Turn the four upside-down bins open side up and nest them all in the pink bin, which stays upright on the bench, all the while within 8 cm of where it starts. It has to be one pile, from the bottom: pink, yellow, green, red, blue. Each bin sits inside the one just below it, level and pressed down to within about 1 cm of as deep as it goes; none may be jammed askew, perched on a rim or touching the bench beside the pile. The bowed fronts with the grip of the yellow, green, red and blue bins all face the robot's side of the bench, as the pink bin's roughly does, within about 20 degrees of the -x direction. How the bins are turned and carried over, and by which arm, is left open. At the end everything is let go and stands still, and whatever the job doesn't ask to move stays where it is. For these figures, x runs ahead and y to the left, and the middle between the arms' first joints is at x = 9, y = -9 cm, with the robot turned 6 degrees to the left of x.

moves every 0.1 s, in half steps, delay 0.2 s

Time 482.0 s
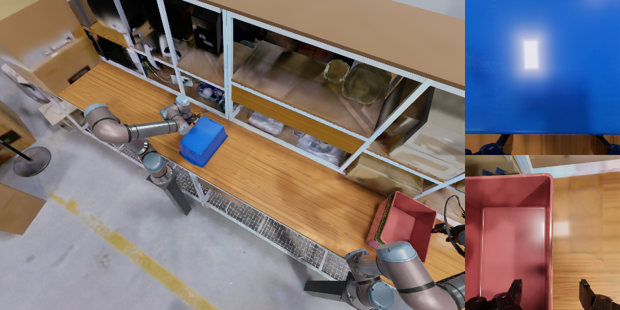C561 R765806298496600509582508443068 L424842490500600500445500417088

L544498484500508500500
L544498484500508500500
L546498483500508500500
L546500483500510500500
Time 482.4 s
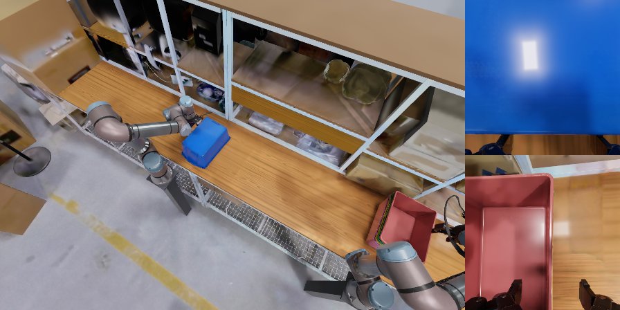C561 R765806298496600509582508443068 L430842488500600500442500419088

L548500482500510500500
L548500482500510500500
L548500482499510498500
L546498483499508498500
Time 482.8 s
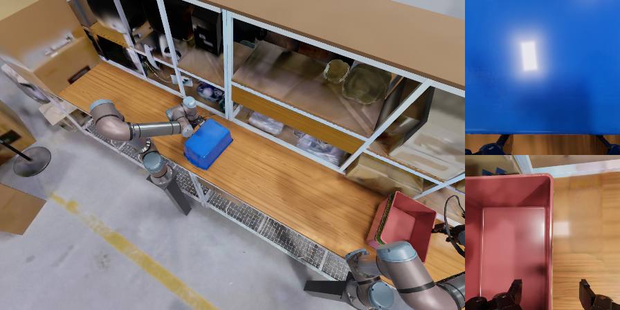C561 R765806298496600509582508443068 L434842486499600500439500421088

L545498481499508498500
L545498481500508500500
L546500478500508500500
L546500478500510500500
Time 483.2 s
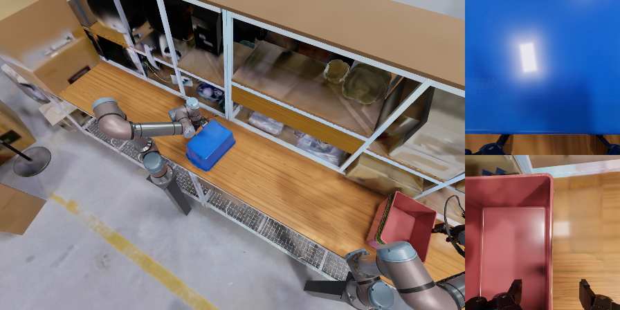C561 R765806298496600509582508443068 L440842484500600500436500423088

L547500477500510500500
L547500477500510500500
L547500477500510500500
L542498481500508500500
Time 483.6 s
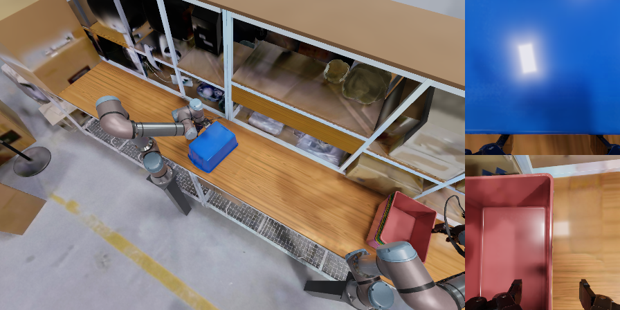C561 R765806298496600509582508443068 L445842481500600500433500426088

L541498479500508500500
L541498479500508500500
L543500478500508500500
L542500476500510500500
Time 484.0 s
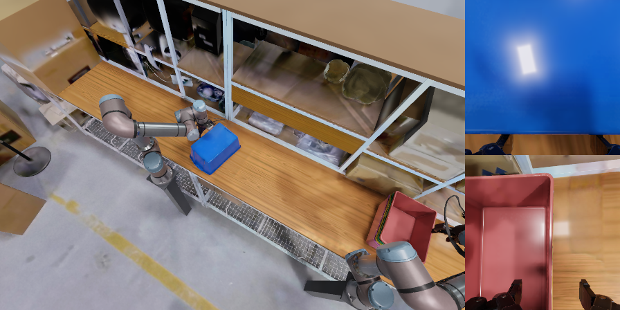C561 R765806298496600509582508443068 L450842479499600500430499428088

L543500475500510500500
L543500475502510499500
L545500474502510499500
L543500475502510499500
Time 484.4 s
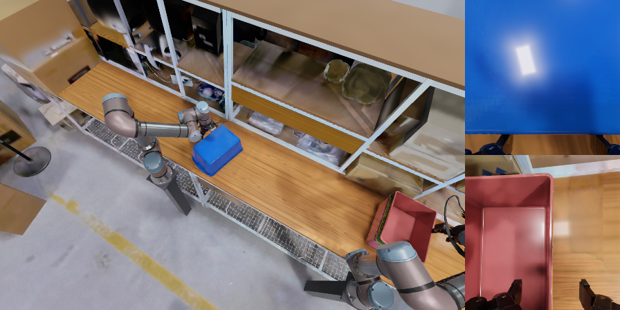C561 R765806298496600509582508443068 L455842476499600500428499431088

L543498475500510500500
L543498475500510500500
L542498473500510500500
L542500473500510500500
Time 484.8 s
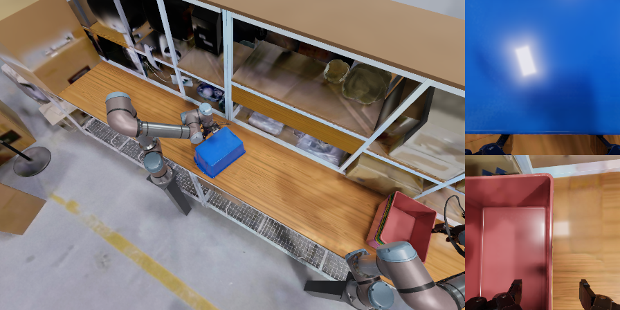C561 R765806298496600509582508443068 L460842473500600500425500434088

L541500472500510500500
L543500471499510498500
L544500472499510498500
L541500474499510498500
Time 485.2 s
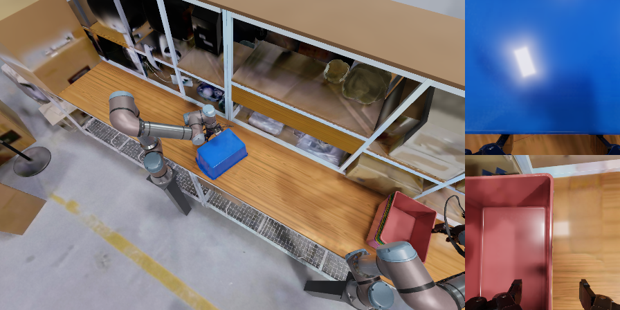C561 R765806298496600509582508443068 L465842470499600500422500437088

L540500473500510500500
L540500473500512500500
L540500470500512500500
L540500470500512500500
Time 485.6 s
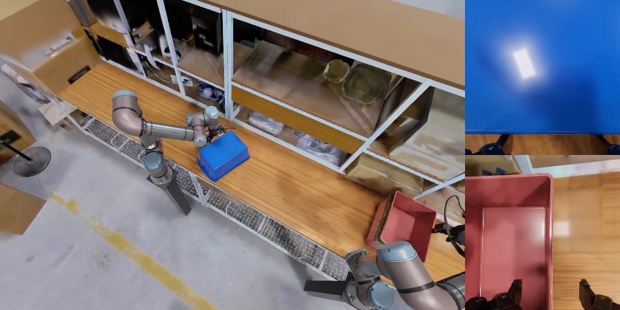C561 R765806298496600509582508443068 L469842467500600500420500440088

L539498468500512500500
L539498468500510500500
L541498467500510500500
L537500469500510500500
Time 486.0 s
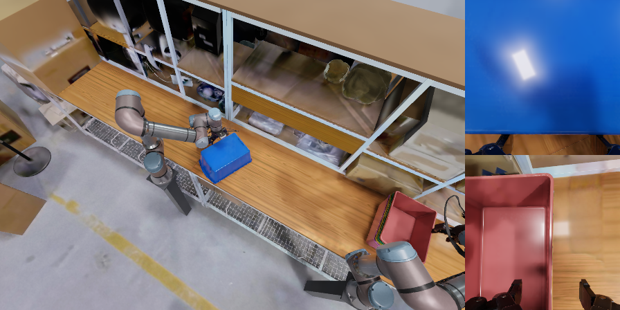C561 R765806298496600509582508443068 L474842463500600500417500444088

L537500469500510500500
L535500469500510500500
L536500468500510500500
L535500466500512500500
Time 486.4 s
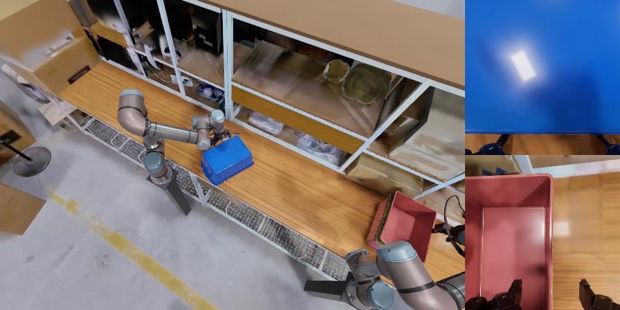C561 R765806298496600509582508443068 L479842459500600500415500448088

L537500465500512500500
L537500465500512500500
L537500465500512500500
L534500467500510500500
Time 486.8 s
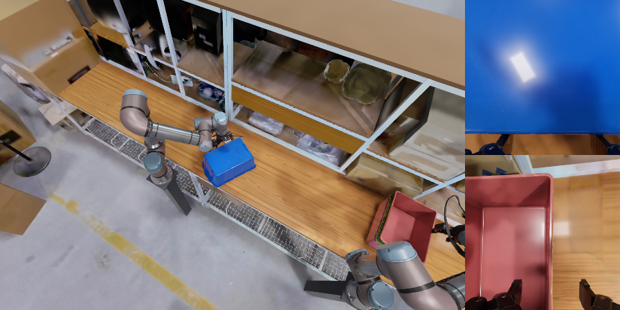C561 R765806298496600509582508443068 L483842456500600500413500452088

L534500467500510500500
L533500465500510500500
L533500463500510500500
L533500463500510500500
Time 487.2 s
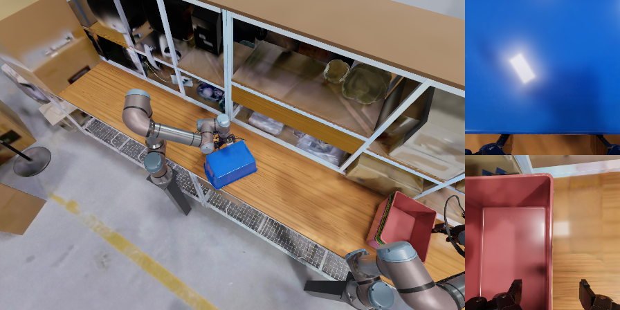C561 R765806298496600509582508443068 L487842451500600500410500456088

L535500462500510500500
L535500462500512500500
L535500462500512500500
L529500467500510500500
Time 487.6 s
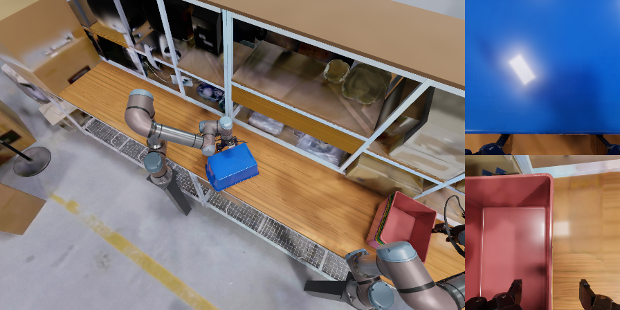C561 R765806298496600509582508443068 L491842447500600500408500460088

L528500466500510500500
L527500464500510500500
L528500461500510500500
L529500460500510500500
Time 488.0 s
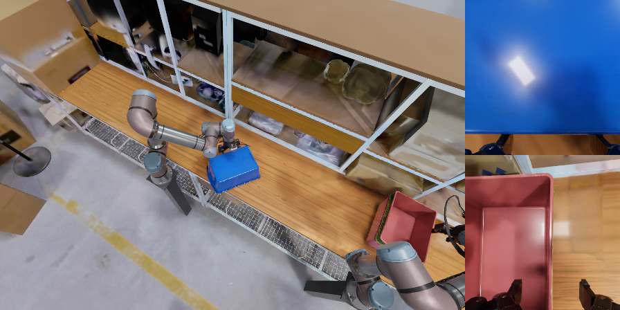C561 R765806298496600509582508443068 L494842443500600500407500464088

L529500460500510500500
L531500459500510500500
L531500459500512500500
L528500461500510500500
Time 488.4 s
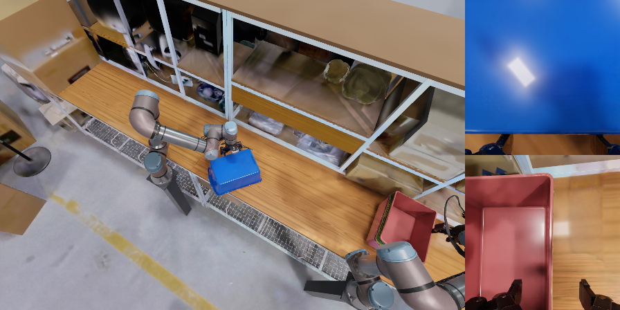C561 R765806298496600509582508443068 L497842439500600500406500467088

L527500460500510500500
L527500460500510500500
L526500458500512500500
L527500457500512500500
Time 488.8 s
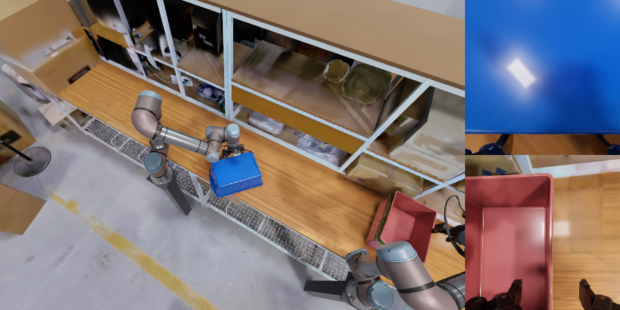C561 R765806298496600509582508443068 L501842434500600500404500471088

L527500457500512500500
L527500457500512500500
L526500455500510500500
L524500459500510500500
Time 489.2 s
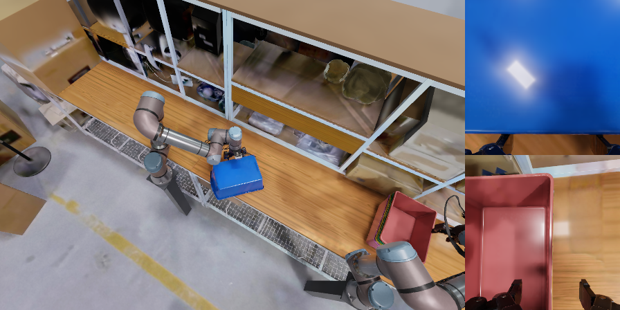C561 R765806298496600509582508443068 L504842429500600500403500476088

L524500459500510500500
L523500457500510500500
L523500457500510500500
L523500455500512500500
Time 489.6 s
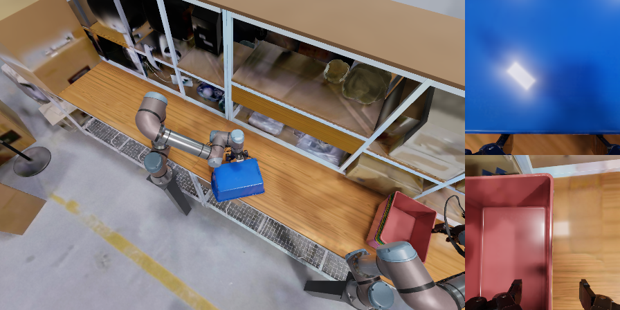C561 R765806298496600509582508443068 L507842423500600500402500480088

L523500455500512500500
L522500453500512500500
L522500453500512500500
L519500459500510500500
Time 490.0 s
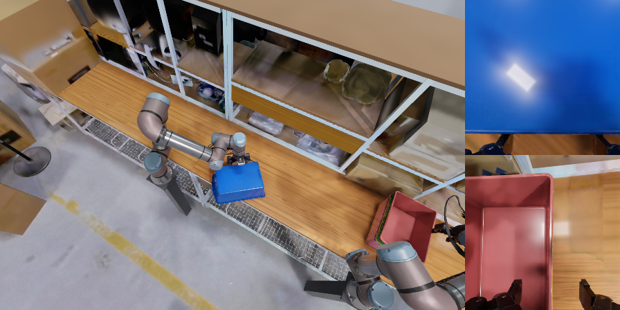C561 R765806298496600509582508443068 L510842418500600500401500485088

L515496467500506500500
L510490475
L506480487
L502470496
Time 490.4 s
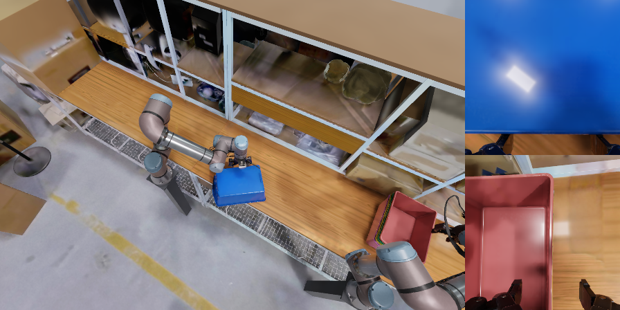C561 R765806298496600509582508443068 L512842414500600500401500488088

L502460503
L501454509
L500452512
L500450512
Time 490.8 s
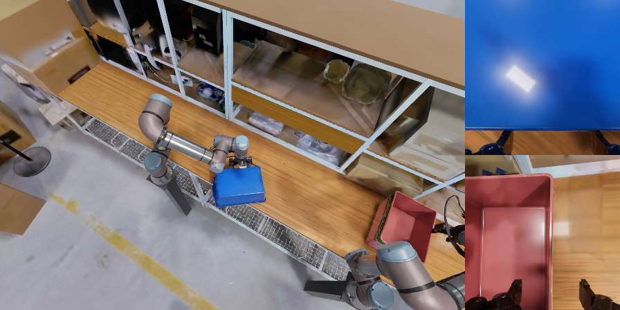C561 R765806298496600509582508443068 L512839413500600501401500489088

L500450512
L500450512
L499462510
L500474507
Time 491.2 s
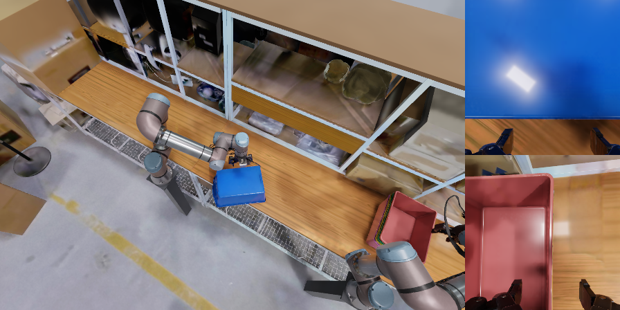C561 R765806298496600509582508443068 L512833415500600501401500489088

L500484504
L501490502
L501494502
L501496502
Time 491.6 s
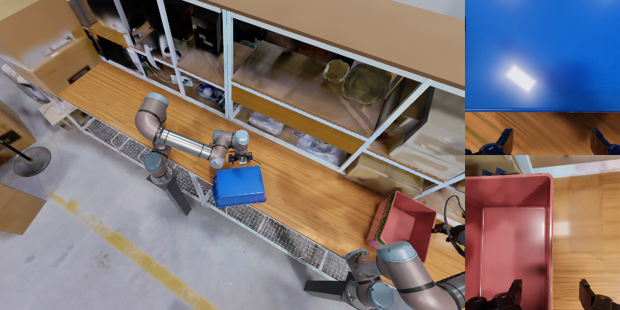C561 R765806298496600509582508443068 L512830415500600501401500489088

hold
hold
hold
hold
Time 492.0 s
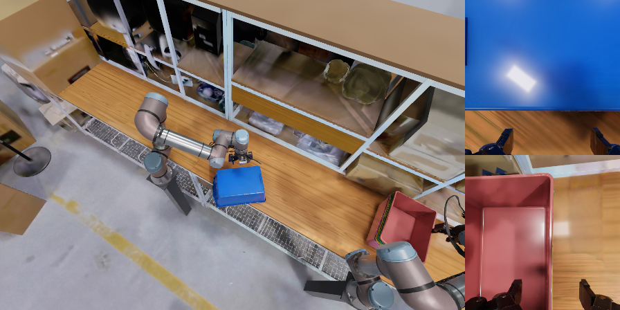C561 R765806298496600509582508443068 L512830416500600500401500489088

L492494517500496500500
L470470566500484500500
L431438638500466500500
L376406712498446501500
L386418687498452501500
L334398725498438501500
L368426666500452500500
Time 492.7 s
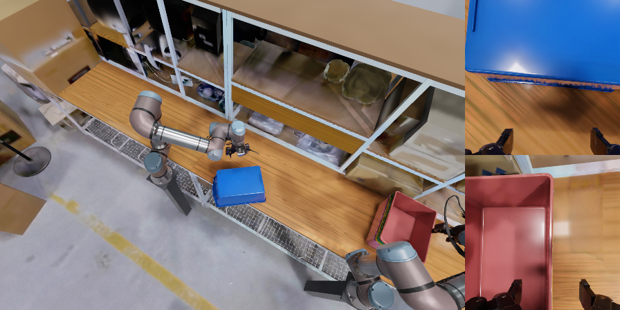C561 R765806298496600509582508443068 L505823430500600500403500477088

L309408696500438500500
L347430643500452500500
L284414667501436502500
L329436622501450502500
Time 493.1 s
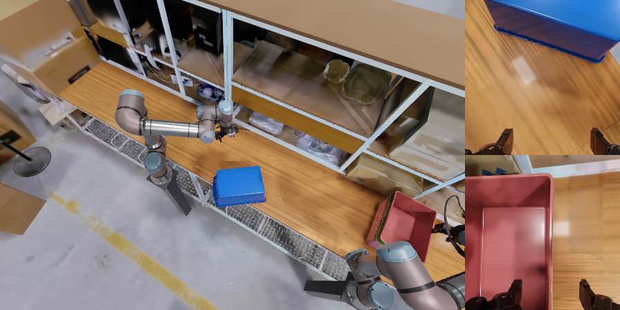C561 R765806298496600509582508443068 L488812453500600500410500455088

L273426631501438502500
L322446593500452500500
L279438592500442500500
L259440576498438501500
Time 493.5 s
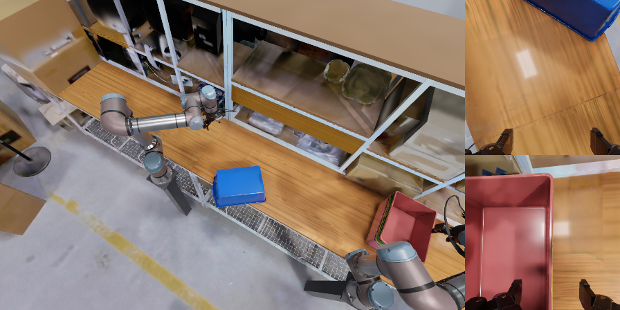C561 R765806298496600509582508443068 L465802471500600500423500436088

L305454554498450501500
L313460537498452501500
L355472520498464501500
L399482512500474500500
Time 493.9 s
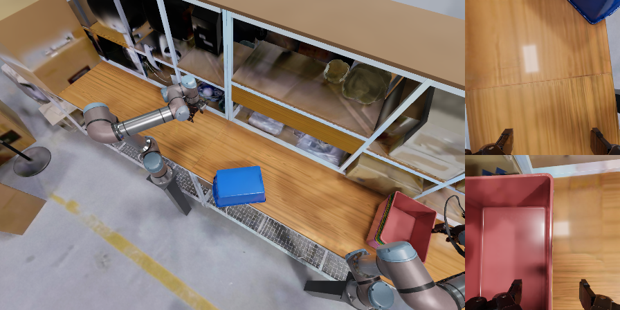C561 R765806298496600509582508443068 L439795481500600500440500420088

L437490504500484500500
L465496501500490500500
L483500499
L490502499
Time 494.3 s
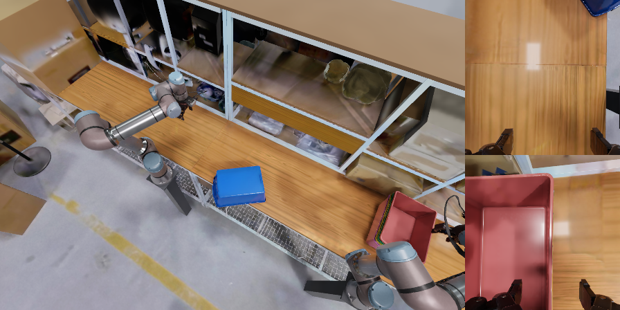C561 R765806298496600509582508443068 L425792483501600500451500413088

L496502500
hold
hold
hold
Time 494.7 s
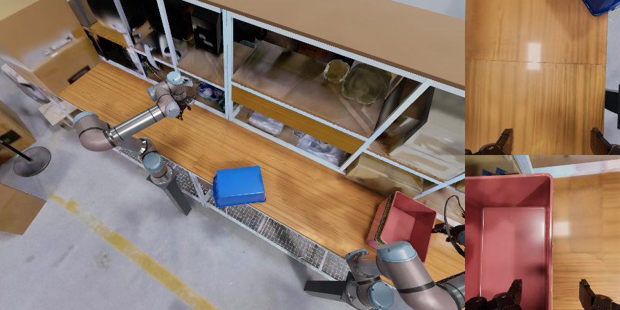C561 R765806298496600509582508443068 L424792483501600500452500412088

hold
R497500507500496500500
R494502525498484497500
R486506553497468492500
R476508590493448485500
R459512627492428479500
R440514663490410473500
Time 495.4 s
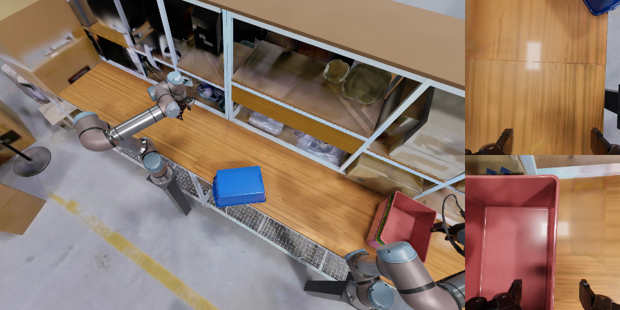C561 R764806302497600508586507450068 L424792483500600500452500412088

R415514695490392469500
R387514722489380464500
R403510677492404472500
R377510688491398468500
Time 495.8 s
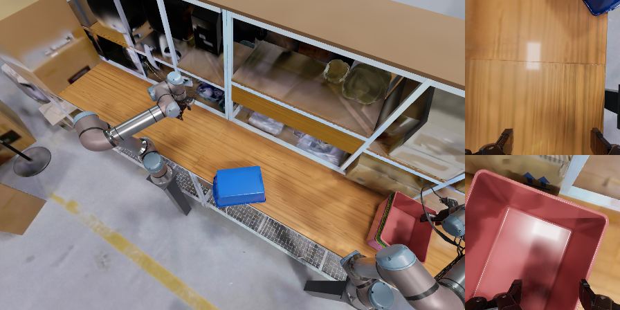C561 R758808319505600504598496481068 L424792483500600500452500412088

R348508697492392465500
R371506659495414473500
R336506671496402467500
R303504676498396466500
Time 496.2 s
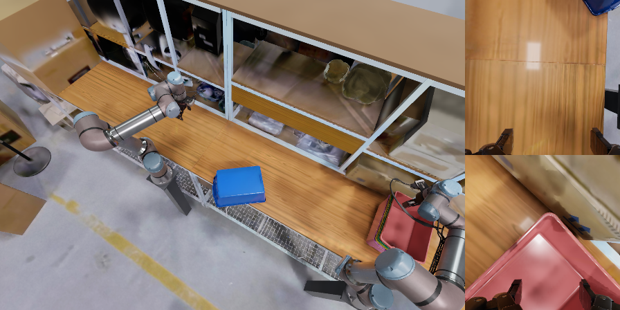C561 R741809345518598506594482530068 L424792483500600500452500412088

R336504638499416472500
R304502642500410469500
R283502636499408468500
R322500604500426474500
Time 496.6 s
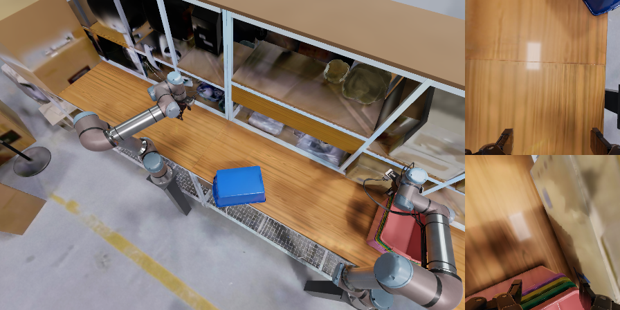C561 R723810362525596512575472560068 L424792483500600500452500412088

R303500600501424471500
R297500587502426473500
R296498578502428473500
R311498564502436477500
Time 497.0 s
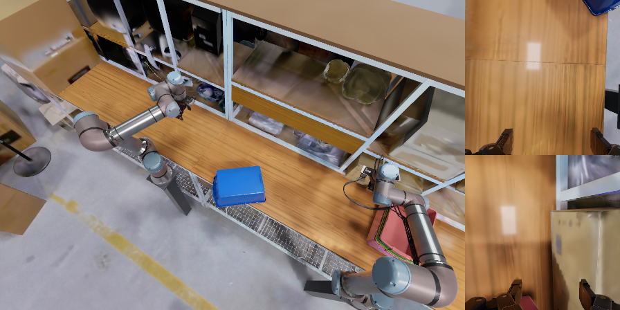C561 R697810377532592523544464582068 L424792483500600500452500412088

R352498546503450482500
R399498528501468487500
R441500516502482492500
R469500507501490497500
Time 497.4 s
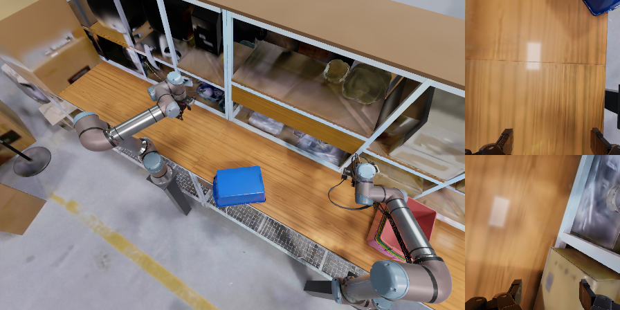C561 R678810384533589531521461590068 L424792483500600500452500412088

R486500504
R492500503
R497500502
hold
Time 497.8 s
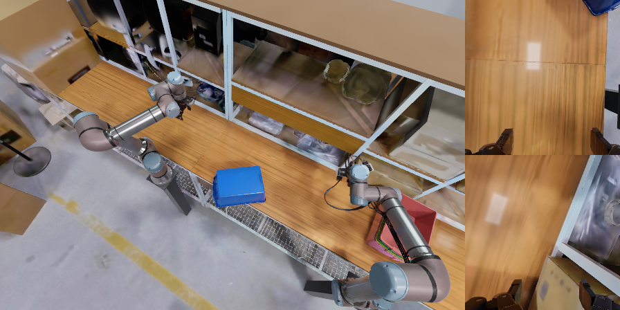C561 R673809385533588533515460591068 L424792483500600500452500412088

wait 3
R489500502501498497500
R459500507501488494500
R412500515503474489500
R354498519503456482500
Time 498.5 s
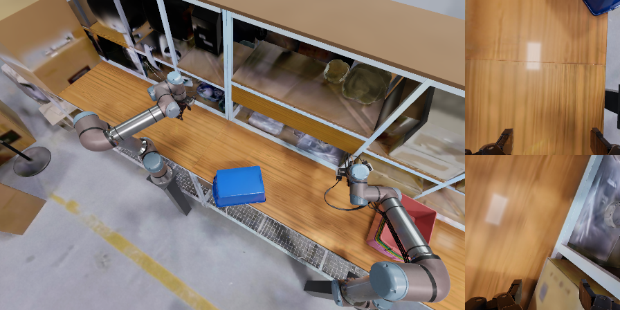C561 R672809385533588534514460591068 L424792483500600500452500412088

R291496518506438475500
R231496508509422469500
R276496501507436474500
R235494484510426470500
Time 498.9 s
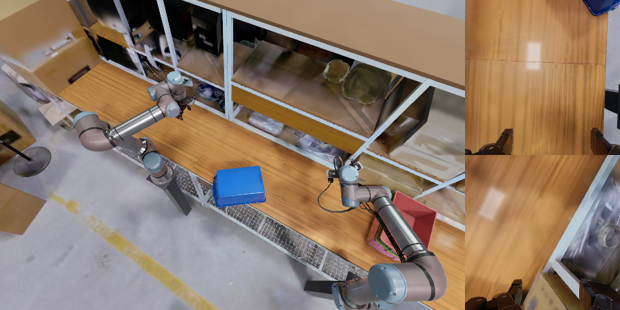C561 R657809388532586540496459591068 L424792483500600500452500412088

R197494457513418468500
R253494459512434474500
R207494429514422470500
R285494439512444478500
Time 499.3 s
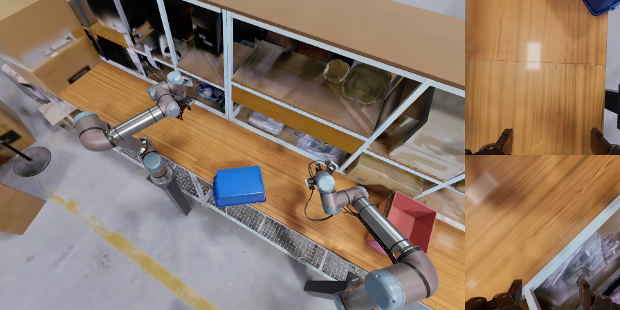C561 R625809387528580553463458583068 L424792483500600500452500412088

R236494404516430473500
R301494420513448480500
R250492376517434475500
R310494400513450480500
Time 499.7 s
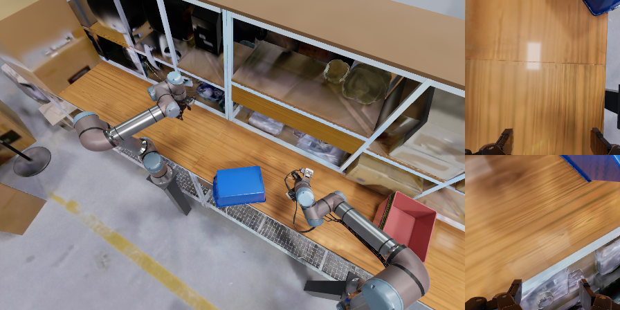C561 R594808379519574564437459566068 L424792483500600500452500412088

R265494355518436477500
R323494384514452482500
R286494337519440478500
R339494372515454483500
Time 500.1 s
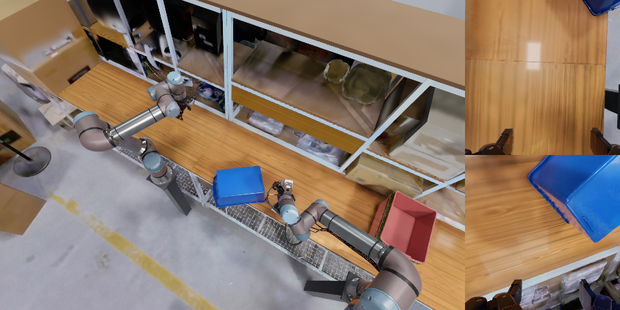C561 R567807366509568572420462546068 L424792483500600500452500412088

R312494328519446481500
R303494295522440479500
R341496330518452484500
R344494312520450483500
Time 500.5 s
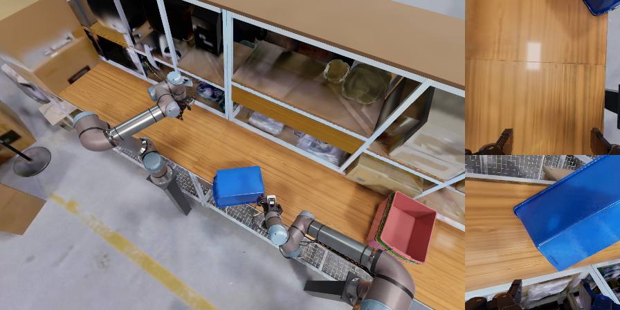C561 R541806345496562578408467521068 L424792483500600500452500412088

R362496315519454486500
R379496323518458487500
R406496354515466490500
R439498399510476494500
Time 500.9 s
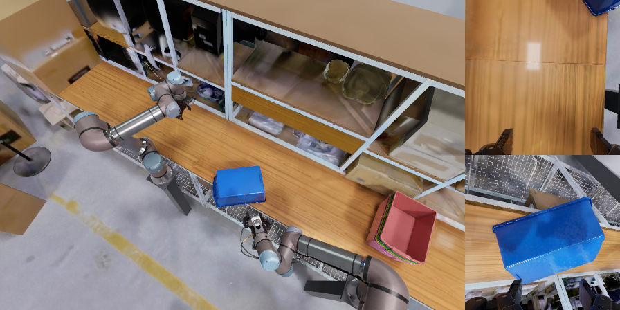C561 R525806326485557581404472501068 L424792483500600500452500412088

R464498440507486496500
R483500468503492498500
R493500485
R497500495
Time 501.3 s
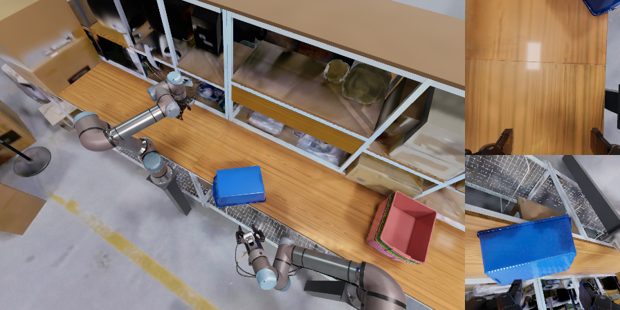C561 R515806312477553581404475489068 L424792483500600500452500412088

hold
hold
hold
hold
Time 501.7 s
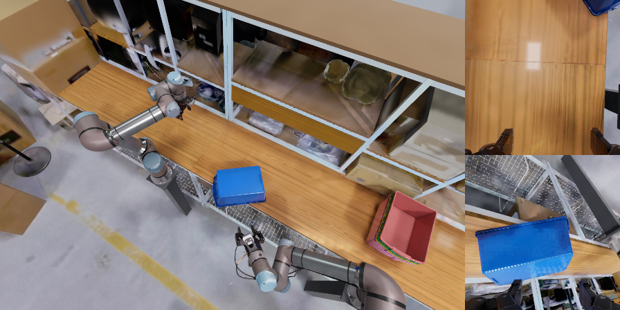C561 R515805310476553581404476487068 L424792483500600500452500412088

R496502505501502502500
R478504518504506510500
R456508539507510522500
R428512566511516536500
R407522592513522551500
R393538615517528565500
R390558630520532577500
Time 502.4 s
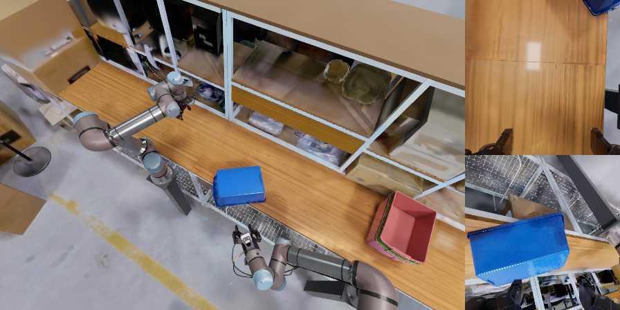C561 R510807314475549583405469490068 L424792483500600500452500412088

R399582639522536588500
R417608639525538596500
R443634635523538601500
R473658623525536604500
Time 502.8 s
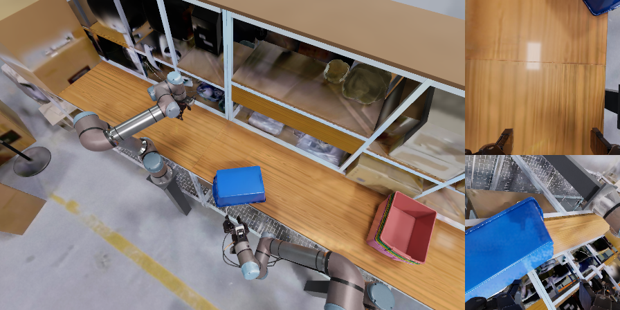C561 R495814331473532591421439499068 L424792483500600500452500412088

R507678609525534604500
R536690591524530603500
R562694572523528597500
R578688553522524588500
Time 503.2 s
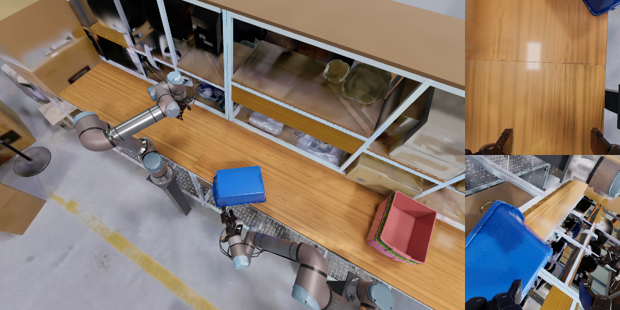C561 R491830344477514596449414500068 L424792483500600500452500412088

R584672537520520577500
R580646523516516563500
R566608515513510546500
R546570509507506531500
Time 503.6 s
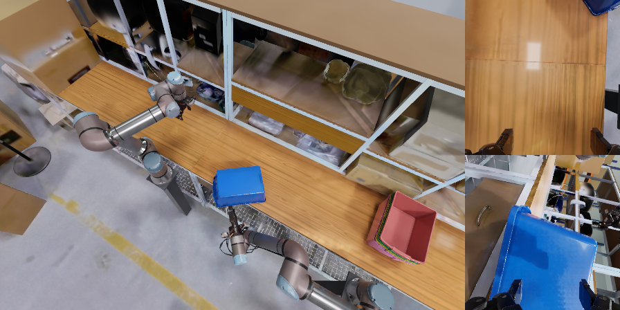C561 R500855351486496599488401494068 L424792483500600500452500412088

R528540506504504518500
R515520505502502511500
R508510505
R504504502
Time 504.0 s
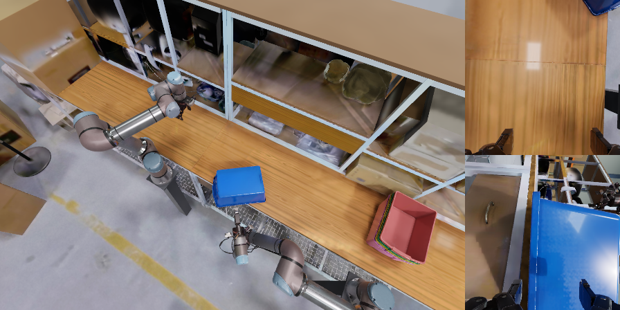C561 R505863352489492599499400492068 L424792483500600500452500412088

R504502502
hold
hold
hold
